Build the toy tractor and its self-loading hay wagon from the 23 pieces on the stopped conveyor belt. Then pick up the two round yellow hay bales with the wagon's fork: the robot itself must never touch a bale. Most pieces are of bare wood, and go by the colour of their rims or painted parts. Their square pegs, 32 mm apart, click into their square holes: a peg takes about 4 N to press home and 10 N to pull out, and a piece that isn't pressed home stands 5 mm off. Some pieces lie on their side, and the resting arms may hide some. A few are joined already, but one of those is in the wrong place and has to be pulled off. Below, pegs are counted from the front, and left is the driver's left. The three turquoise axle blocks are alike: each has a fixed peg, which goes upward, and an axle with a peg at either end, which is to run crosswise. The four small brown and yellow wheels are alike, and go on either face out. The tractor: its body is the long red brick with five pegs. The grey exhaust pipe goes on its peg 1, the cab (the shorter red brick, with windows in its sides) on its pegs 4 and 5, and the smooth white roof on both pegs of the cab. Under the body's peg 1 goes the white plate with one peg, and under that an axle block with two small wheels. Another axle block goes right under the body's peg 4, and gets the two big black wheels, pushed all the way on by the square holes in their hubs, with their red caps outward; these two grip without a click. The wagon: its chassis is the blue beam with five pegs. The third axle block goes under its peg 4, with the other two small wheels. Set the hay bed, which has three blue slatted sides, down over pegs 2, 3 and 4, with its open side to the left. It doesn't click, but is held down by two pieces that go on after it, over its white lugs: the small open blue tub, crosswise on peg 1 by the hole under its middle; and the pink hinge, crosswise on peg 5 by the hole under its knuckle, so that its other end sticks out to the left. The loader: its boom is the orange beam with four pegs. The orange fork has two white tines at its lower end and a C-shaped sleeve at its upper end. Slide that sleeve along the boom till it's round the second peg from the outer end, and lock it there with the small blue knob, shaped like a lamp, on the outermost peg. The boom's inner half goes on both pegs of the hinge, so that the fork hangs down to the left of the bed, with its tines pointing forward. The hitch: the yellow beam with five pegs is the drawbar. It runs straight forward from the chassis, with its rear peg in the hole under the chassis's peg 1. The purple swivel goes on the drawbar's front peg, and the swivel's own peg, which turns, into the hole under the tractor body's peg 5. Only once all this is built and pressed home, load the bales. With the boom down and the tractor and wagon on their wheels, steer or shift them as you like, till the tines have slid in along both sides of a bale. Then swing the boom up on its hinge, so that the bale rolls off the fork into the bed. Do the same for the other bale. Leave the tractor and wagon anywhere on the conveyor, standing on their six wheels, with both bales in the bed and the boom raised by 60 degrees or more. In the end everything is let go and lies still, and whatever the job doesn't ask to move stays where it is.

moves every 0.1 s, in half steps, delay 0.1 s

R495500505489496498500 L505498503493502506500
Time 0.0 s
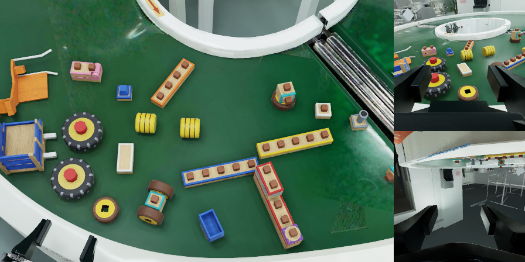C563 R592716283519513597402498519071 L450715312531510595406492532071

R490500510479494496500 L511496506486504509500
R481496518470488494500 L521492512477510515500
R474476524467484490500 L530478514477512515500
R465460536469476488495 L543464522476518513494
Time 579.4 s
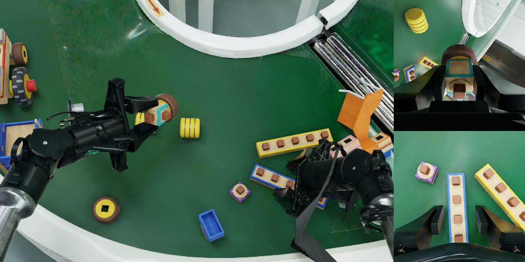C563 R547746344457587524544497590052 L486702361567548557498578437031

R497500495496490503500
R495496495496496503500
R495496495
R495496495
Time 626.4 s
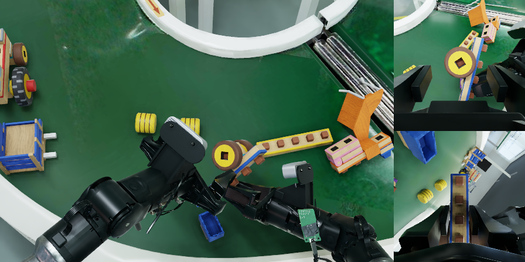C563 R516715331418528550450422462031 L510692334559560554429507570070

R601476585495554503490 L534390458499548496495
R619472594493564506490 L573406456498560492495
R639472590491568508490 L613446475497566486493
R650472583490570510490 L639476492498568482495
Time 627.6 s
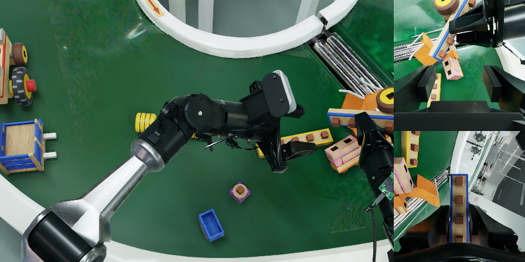C563 R581707358496537593464413533031 L553701351586550513482506598059

R615522466471548528490 L521580545500500502500
R604524458472546532490 L513574542502498502500
R584528450471540539490 L503552532502498502500
R568530445470536541490 L497536525502500502500
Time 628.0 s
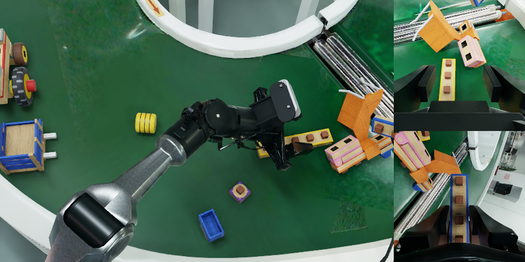C563 R599710352515552584495416553031 L556725361581556517478502598059

R542528444470528545490 L495514513502502500500
R526526446471522549490 L496500509502502500500
R502516449474514554490 L500476498
R484508450477508558490 L502460489498506492500
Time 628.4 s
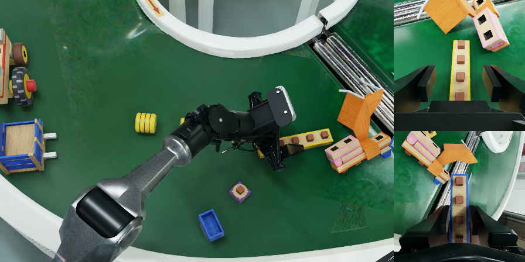C563 R606713344511567573530428562031 L555737366577561520475499597059

R464494456483500559490 L505446485498506490500
R451482459488496560490 L505442485498506488500
R446474466492490553490 L505442485498506488500
R444470469494486550490 L505442485498506488500
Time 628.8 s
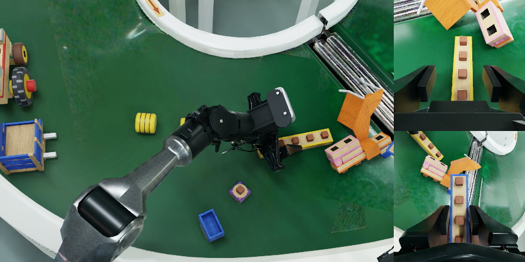C563 R601708338490571570554445563031 L554738367576561521475498597059

R447470472496486542490 L505448483498506490500
R450472476497484537490 L505458485498506492500
R461488479495486526490 L504476489497504496500
R472504483493488516490 L503494493
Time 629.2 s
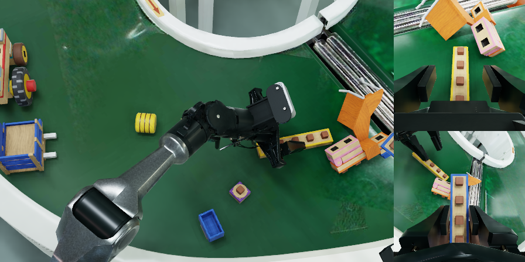C563 R596701336475565572563455563031 L555731365579558519477499597059

R479514486492492510490 L499504496
R481516488489492508490 L498506498
R481518488490492510490 L498506500
R481518488490492510490 L498506500
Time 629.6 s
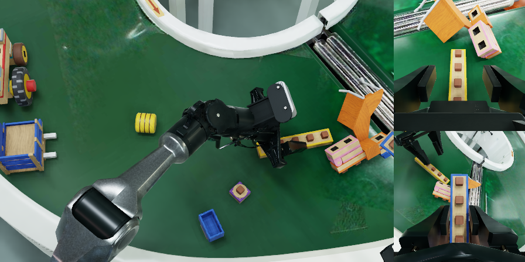C563 R595699336473564572563455564031 L555731365580558518478500598059

R485518489491494508490 L498506500
R491514494493496506490 L500506500
R495512497495498505490 L500504500
R498510498 L500504498
